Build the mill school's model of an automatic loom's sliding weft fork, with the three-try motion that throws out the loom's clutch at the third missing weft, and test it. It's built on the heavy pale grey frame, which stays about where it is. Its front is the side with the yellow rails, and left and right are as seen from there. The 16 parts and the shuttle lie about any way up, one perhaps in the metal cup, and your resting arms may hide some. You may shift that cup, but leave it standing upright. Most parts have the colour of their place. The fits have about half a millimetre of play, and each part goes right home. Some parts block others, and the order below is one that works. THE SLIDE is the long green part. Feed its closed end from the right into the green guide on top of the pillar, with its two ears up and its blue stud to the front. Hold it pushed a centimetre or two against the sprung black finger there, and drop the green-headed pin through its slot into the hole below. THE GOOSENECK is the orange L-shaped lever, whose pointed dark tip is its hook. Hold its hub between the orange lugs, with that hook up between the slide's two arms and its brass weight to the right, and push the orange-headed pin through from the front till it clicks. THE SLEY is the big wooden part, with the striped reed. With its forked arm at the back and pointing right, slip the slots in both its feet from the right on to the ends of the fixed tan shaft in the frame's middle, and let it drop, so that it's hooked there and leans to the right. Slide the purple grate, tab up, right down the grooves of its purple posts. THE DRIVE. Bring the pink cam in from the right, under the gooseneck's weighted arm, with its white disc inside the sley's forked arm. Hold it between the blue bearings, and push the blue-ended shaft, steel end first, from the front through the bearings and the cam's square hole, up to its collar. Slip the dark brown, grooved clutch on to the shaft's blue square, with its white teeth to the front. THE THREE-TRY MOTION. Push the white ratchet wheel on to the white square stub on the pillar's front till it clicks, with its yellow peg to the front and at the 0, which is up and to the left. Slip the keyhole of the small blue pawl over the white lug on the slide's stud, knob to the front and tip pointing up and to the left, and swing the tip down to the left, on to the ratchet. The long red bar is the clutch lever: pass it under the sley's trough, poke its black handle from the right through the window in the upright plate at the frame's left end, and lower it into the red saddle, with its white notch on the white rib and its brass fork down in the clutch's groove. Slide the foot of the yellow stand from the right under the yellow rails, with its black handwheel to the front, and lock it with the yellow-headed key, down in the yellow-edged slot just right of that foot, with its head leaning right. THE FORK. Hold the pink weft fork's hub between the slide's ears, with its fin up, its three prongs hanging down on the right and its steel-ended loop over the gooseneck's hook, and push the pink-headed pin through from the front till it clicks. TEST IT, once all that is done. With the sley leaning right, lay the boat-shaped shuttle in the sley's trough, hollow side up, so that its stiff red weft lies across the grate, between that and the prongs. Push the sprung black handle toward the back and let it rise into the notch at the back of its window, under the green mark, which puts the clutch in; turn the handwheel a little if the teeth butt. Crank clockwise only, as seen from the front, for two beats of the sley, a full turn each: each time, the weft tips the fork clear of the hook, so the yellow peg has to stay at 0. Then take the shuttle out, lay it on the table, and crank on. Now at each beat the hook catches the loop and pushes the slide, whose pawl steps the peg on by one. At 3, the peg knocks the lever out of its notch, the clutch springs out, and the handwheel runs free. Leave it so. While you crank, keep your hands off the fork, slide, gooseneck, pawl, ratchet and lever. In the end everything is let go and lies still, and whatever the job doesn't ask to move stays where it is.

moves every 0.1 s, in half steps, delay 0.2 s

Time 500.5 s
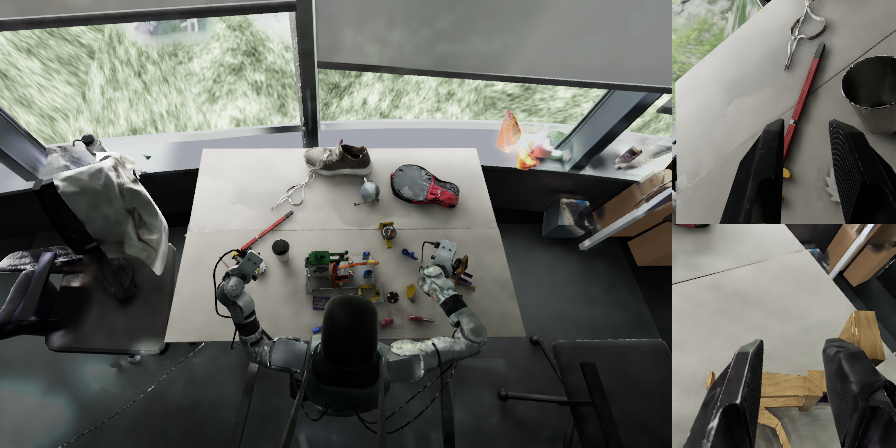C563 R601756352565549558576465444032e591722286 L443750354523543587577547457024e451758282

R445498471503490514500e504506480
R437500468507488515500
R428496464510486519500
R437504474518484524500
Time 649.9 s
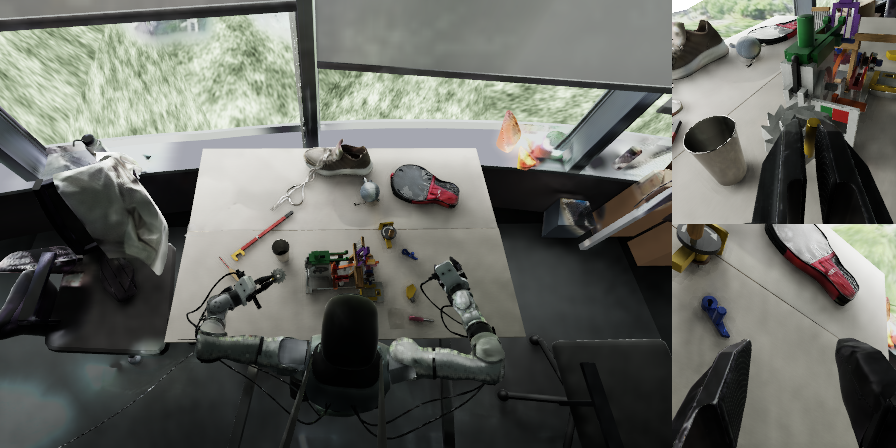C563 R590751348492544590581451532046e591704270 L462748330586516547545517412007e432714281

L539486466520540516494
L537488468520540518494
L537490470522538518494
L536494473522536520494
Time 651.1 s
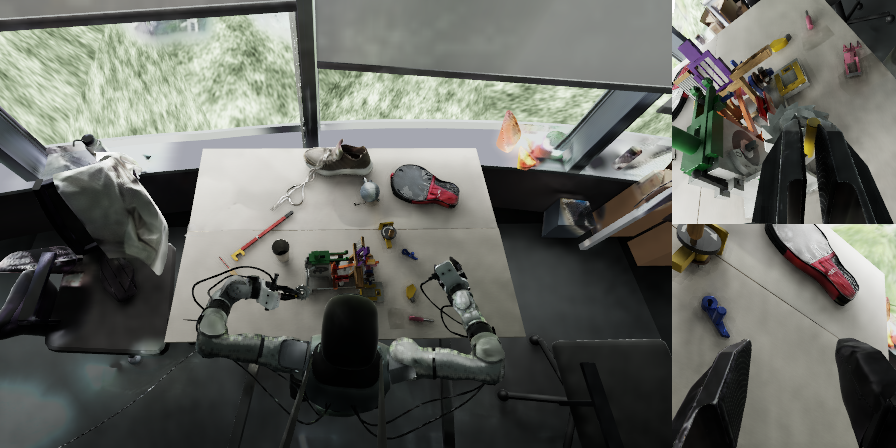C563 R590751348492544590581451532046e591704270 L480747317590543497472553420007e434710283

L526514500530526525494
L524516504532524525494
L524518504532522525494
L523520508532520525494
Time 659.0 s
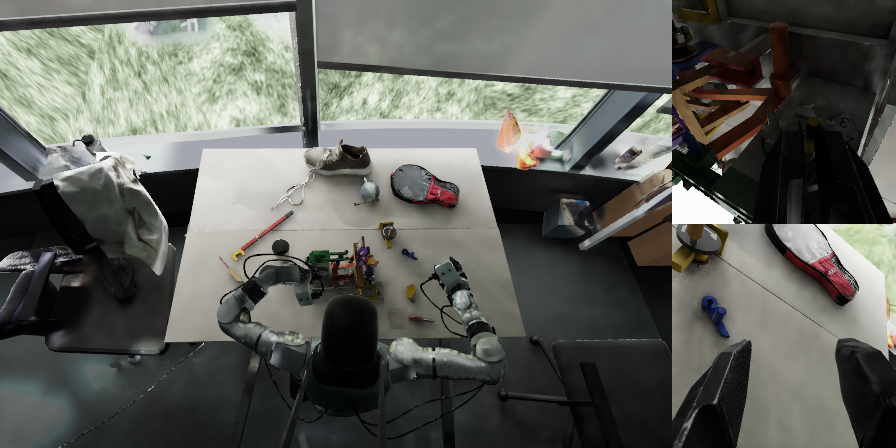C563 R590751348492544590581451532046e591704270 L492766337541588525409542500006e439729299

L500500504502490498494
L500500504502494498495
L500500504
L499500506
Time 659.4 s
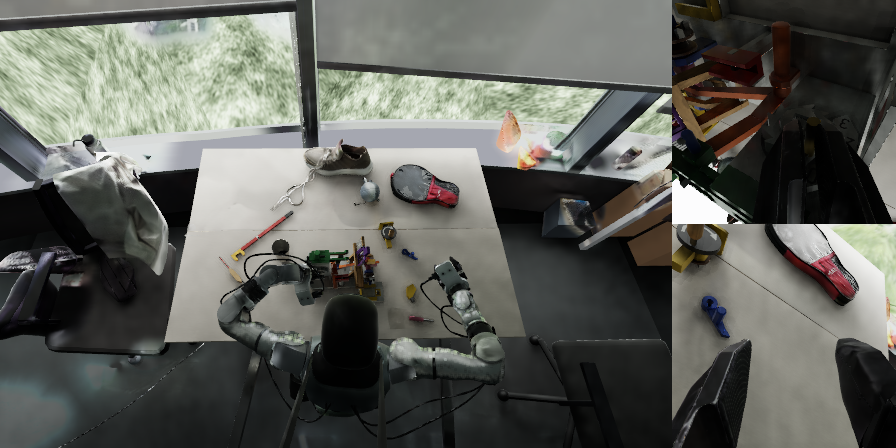C563 R590751348492544590581451532046e591704270 L492766337541588526410543497006e439729299

L499500506
L500500500500500500494
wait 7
L498500502500498500514
L498500502500498500510
L498500502500500500506
hold
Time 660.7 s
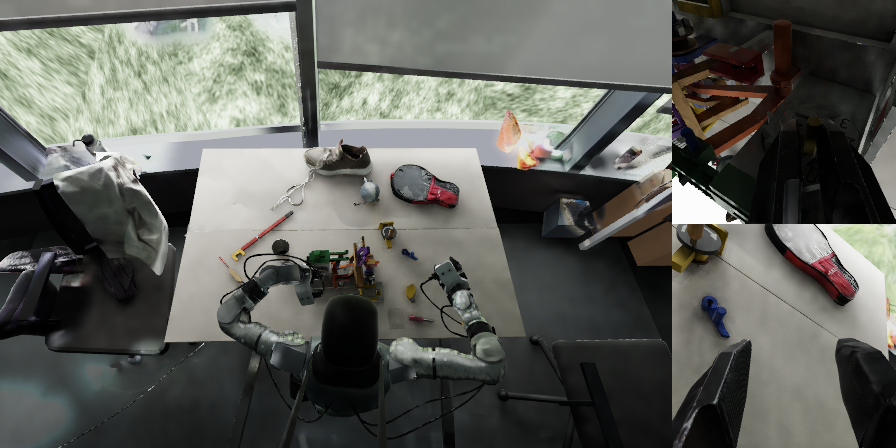C563 R590751348492544590581451532046e591704270 L492766338541587527410543496015e439729299

hold
hold
hold
hold
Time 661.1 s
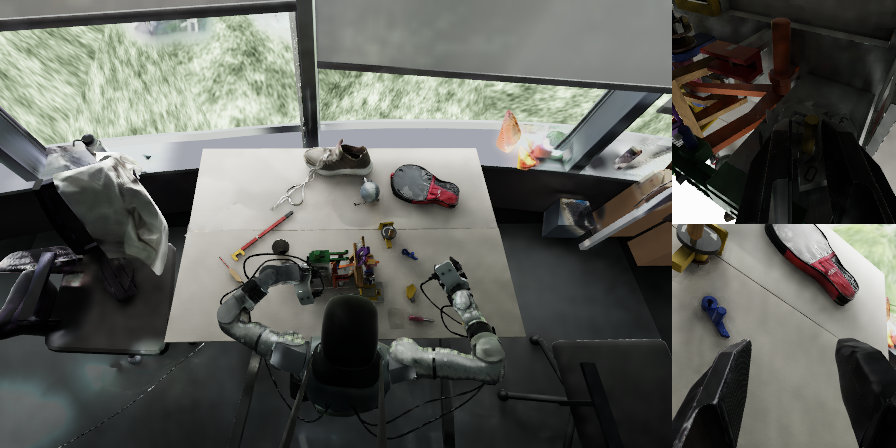C563 R590751348492544590581451532046e591704270 L492766338541587526410543496015e439729298

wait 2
R492512505499506506500 L496490496
R485524509497514512500 L489480493
R473544514496524522489 L479462490500496496500
R467556515495528529489 L475452486497492490500
R467562513495532531494 L473456492494482480500
R467558513495534531500 L476462498491474473500
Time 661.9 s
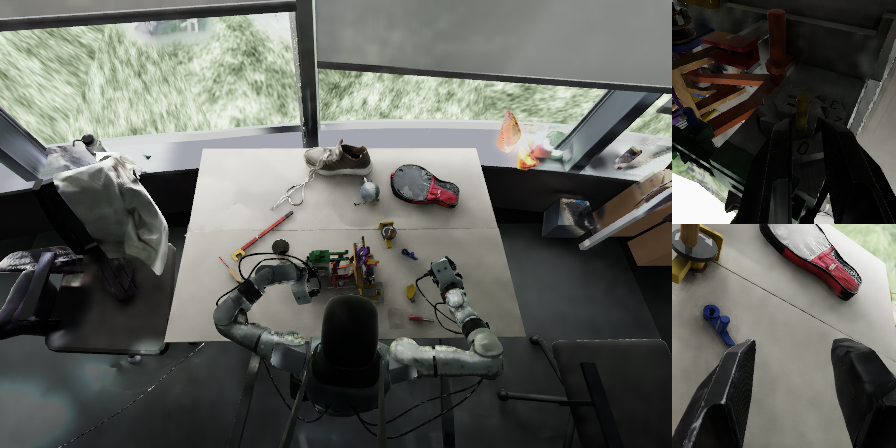C563 R586756350497544590589460522036e592707275 L488761337540587529410543494015e437724295

R467556513495534531500 L474466506493468468500
R467556515495534531500 L473468513495466468500
R469556515497534530500 L475470514495464468500
R469554517497534530500 L475472514495464466500
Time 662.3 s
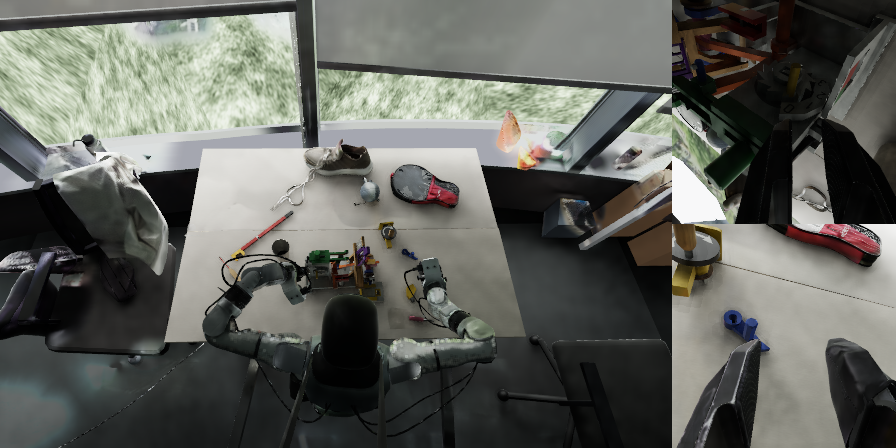C563 R580767353506547588597478505036e591714284 L482756337547582532420555477015e434716288

R477552530499534528500 L475474516495464466500
R478556540499532528500 L476474518497466468500
R491536531500522518500 L487478515500476476500
R503512516503514508500 L481486514498474476500
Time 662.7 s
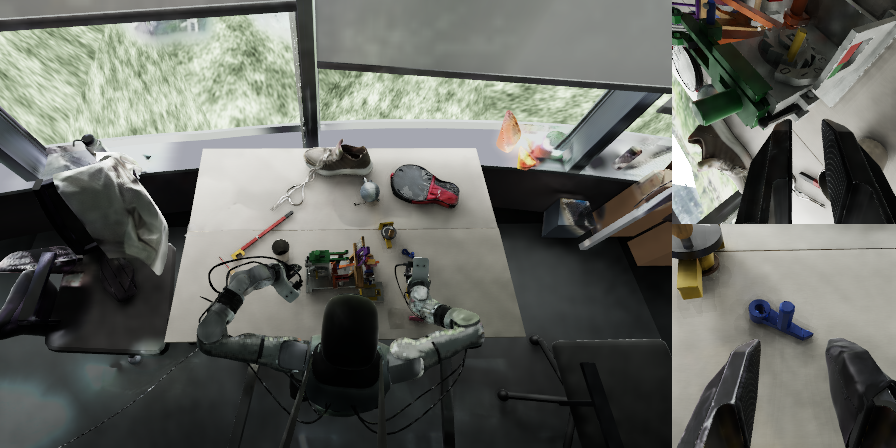C563 R573779357513552584599497486036e589723292 L477752339553575540436566460015e435706283

R505496506e503512492 L475490514493468472500
R496498502e503510490 L463494513491462471500
R493492507 L461492516491460469500
R493490509 L461494516491460471500
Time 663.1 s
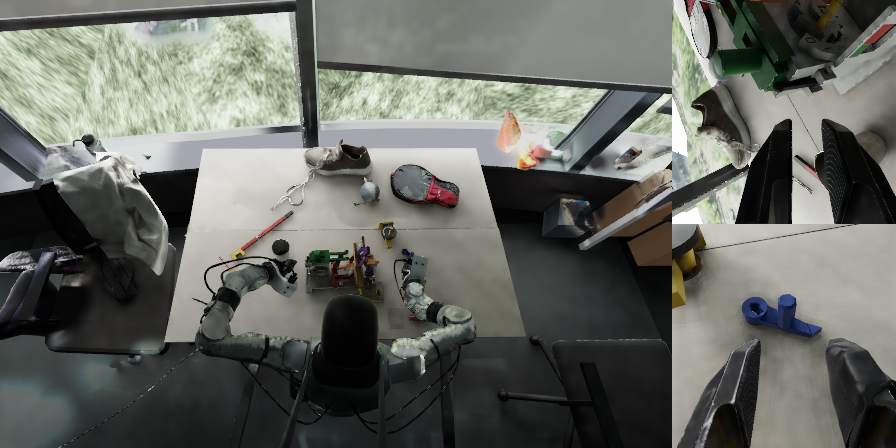C563 R575781358518553583598500479036e587727294 L475749341555569547451573452015e438699283

R494496503 L459494516491460471500
L459494516493460470500e497502492
L459494516493460470500e495506490
L457502514491460471500
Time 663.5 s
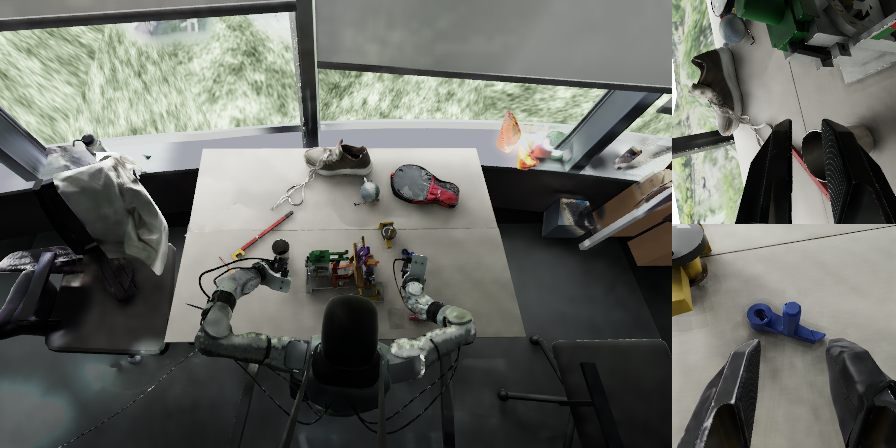C563 R574780359517551584598500480036e587727294 L469747344555560558479577440015e439697282

L453510512487460471500
L453506514491460471500
L455506514491460471500
Re503508490 L455508514491460471500
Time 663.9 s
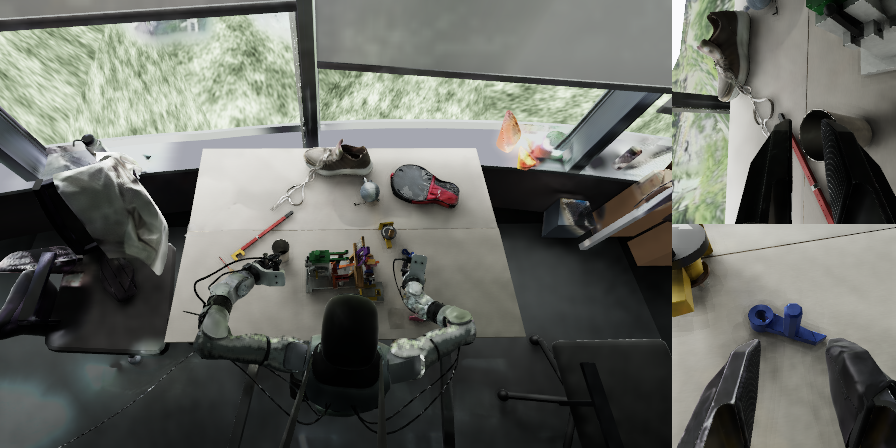C563 R574780359517551584598500480036e587728293 L463746347552553567505576436015e438698281

Re503510490 L455508514491460471500
L453508514491460473500
R500494504 L453510512491460473500
L453512512491460473500
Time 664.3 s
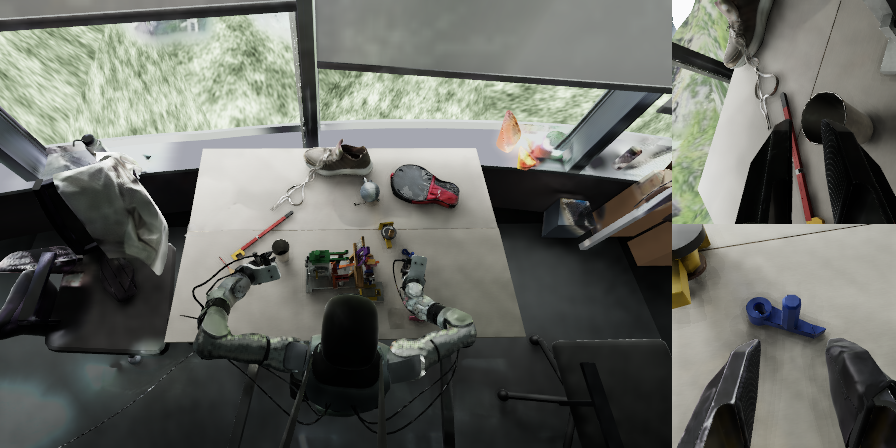C563 R574780359517552584598500480036e588729292 L458746349546547576532571437015e438699281

L453514512491460471500
L455516510489462473500
L459516508490466477500
L464514505492472483500
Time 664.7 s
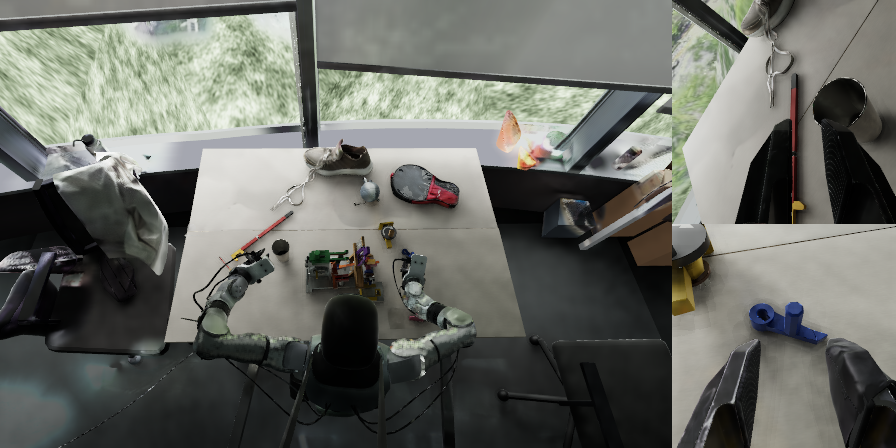C563 R574780359517551584598500480036e587729292 L452747352538543582553563443015e437700281

L474514500493482491500
L476514500493482491500
L474512500493482491500
L472514503495480488500
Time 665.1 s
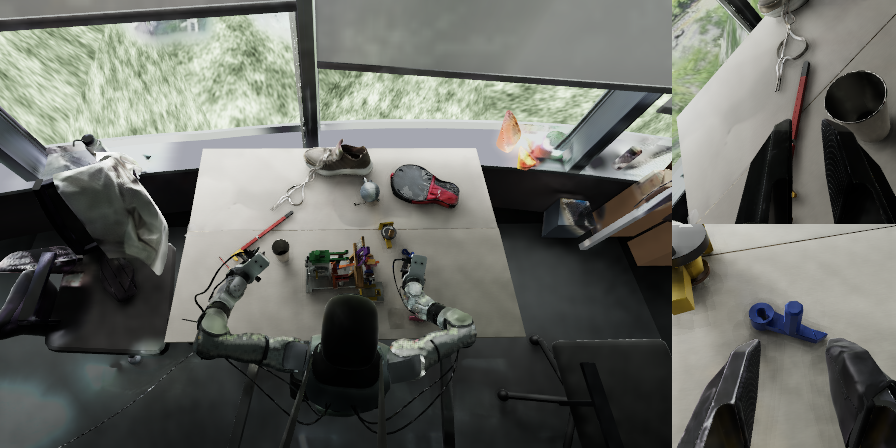C563 R574780359517551584598500480036e588729292 L448748353531542586567555449015e436701281

L472514503495480488500
L476512500495482490500
L480510498496488496500
Re501506492 L486510495496494498500
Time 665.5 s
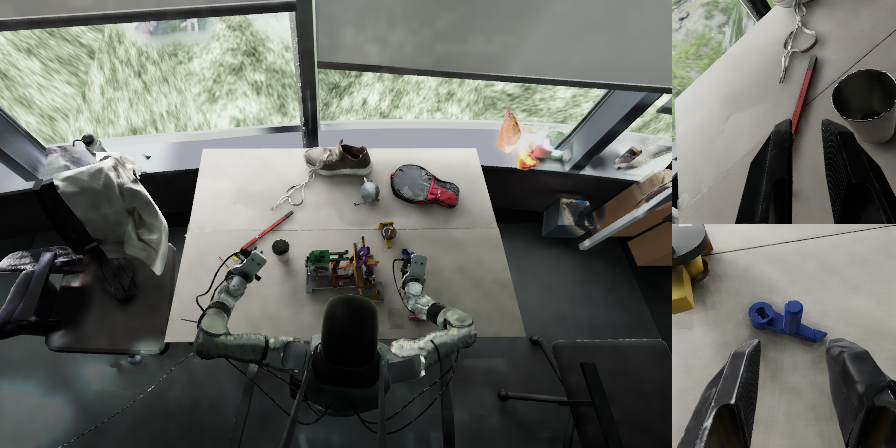C563 R574780359517551584598500480036e588729292 L446748354526541588575549455015e436702281

Re501506492 L488508497496496500500
R500496504 L488508497496496500500
R498496504 L488508497
L490506497
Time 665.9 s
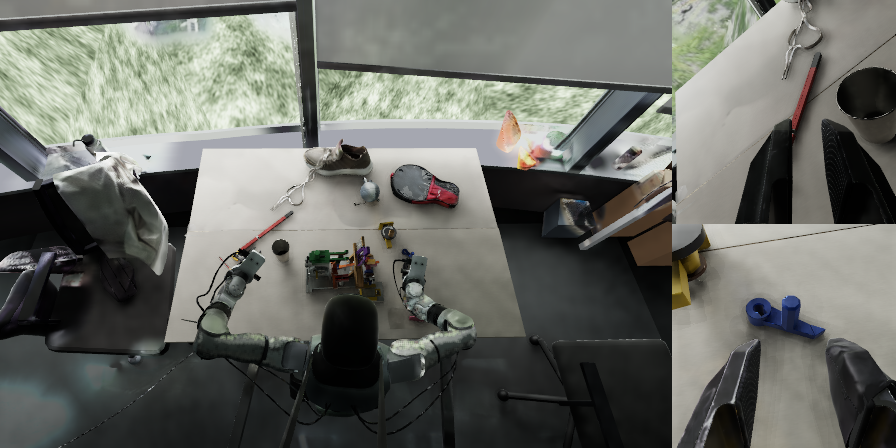C563 R574780359517552584598500480036e588730291 L445749354525541588576548456015e436702281

L494504499
L498502498
hold
hold
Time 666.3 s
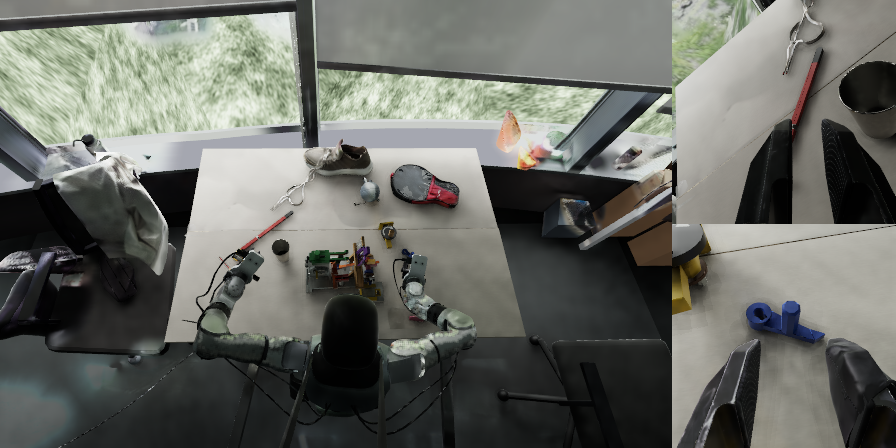C563 R574780359517551584598500480036e588730291 L444749354524542588576548456015e436702281

hold
hold
hold
hold
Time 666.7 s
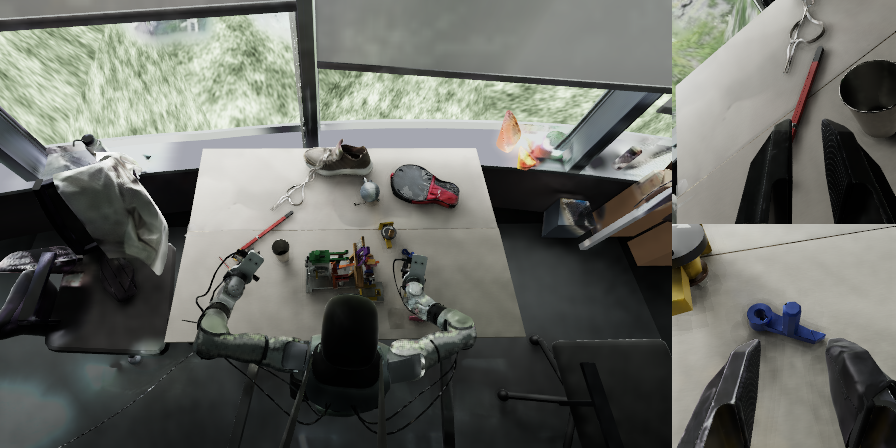C563 R574780359517551584598500480036e588730291 L444749354523542588576548456015e436702281

R501506512504496504500
R502512524509492505500
R506508522509494505500
R508504521506498501500
R506504518
R506506518
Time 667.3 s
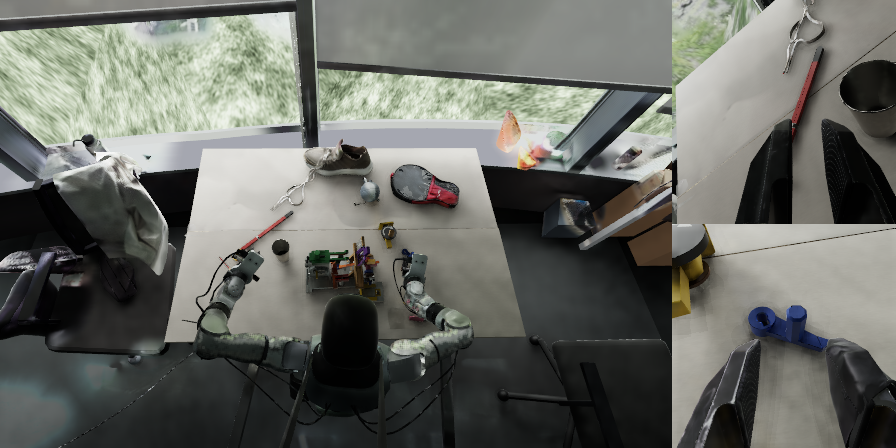C563 R574782362513549586599503484036e586732292 L444749354524542587576548456015e436702281

R506504520
R503502516
R505500516
R506500518
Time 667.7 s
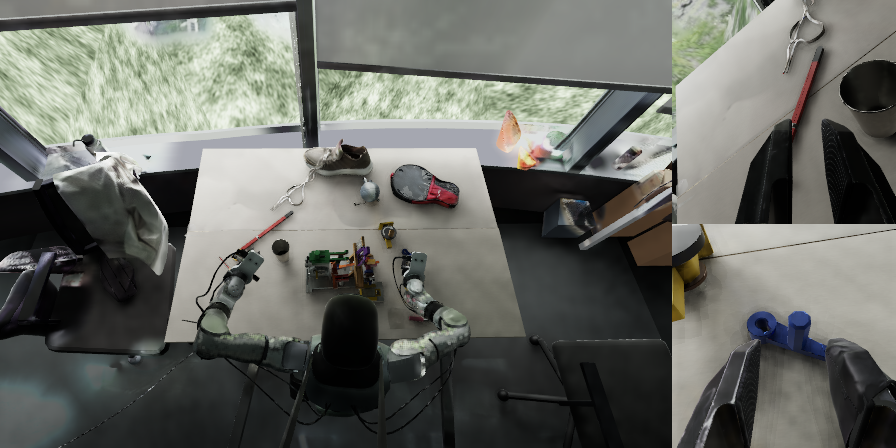C563 R574784365513549586599503484036e585734293 L444749354524542587576548456015e436702281

R503500516e496512500
R503498510e498510496
R503494508
R501494506
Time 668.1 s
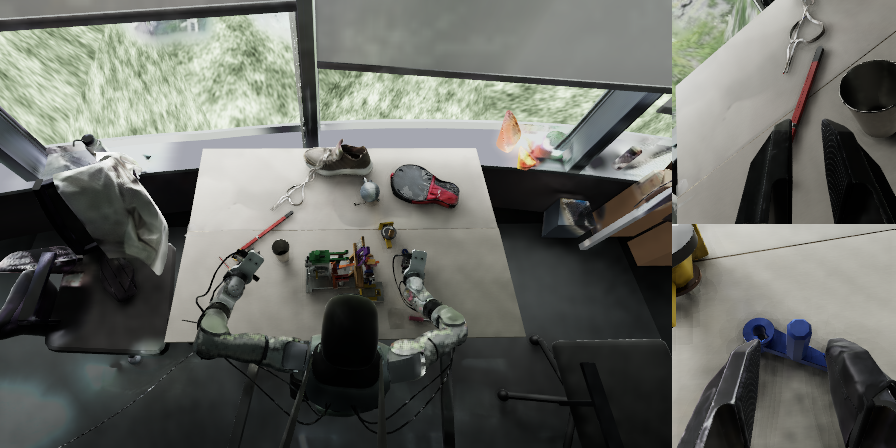C563 R575785366513549586599503483036e584735294 L444749354524542587576548456015e436702281

R500496502
R498496502
hold
R502496502500502500500
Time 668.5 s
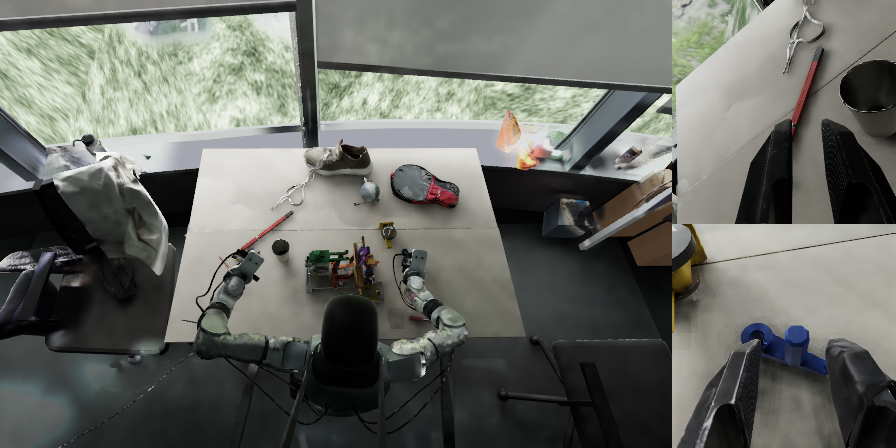C563 R575785367513549586599503483036e584736294 L444749354524542587576548456015e436702281

R504494502502504500500
R504494502
R502494502
R500496500502500500465
R500496500502500500465
R500498500502500500480
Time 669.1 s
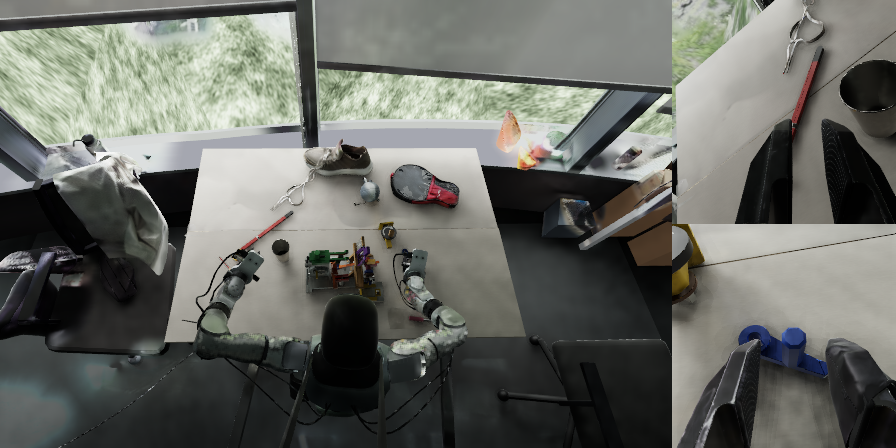C563 R575784367514548587598503482021e584736294 L444749354524542587576548456015e436702281

R500500500500500500491
R500500500500500500491
R500500500500500500491
hold
